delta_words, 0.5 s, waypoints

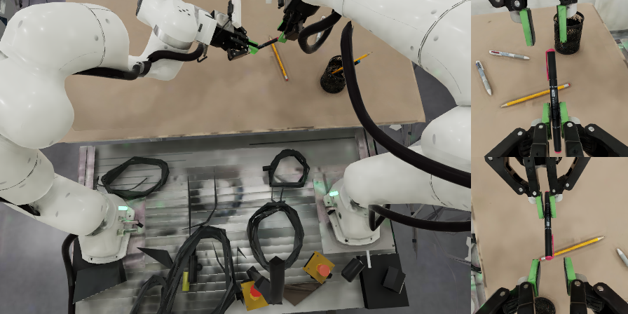R 133 782 597, -34 94 -5, 0 5 100, 28. L 52 841 590, 83 56 2, 2 0 -100, 9. Camera 971, 0 96 28, 100 0 0

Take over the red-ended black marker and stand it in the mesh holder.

R left 5 near 1 tipaway 3 ccw 2 tipleft 5 close 1 L right 6 away 1 tipaway 0 close 9
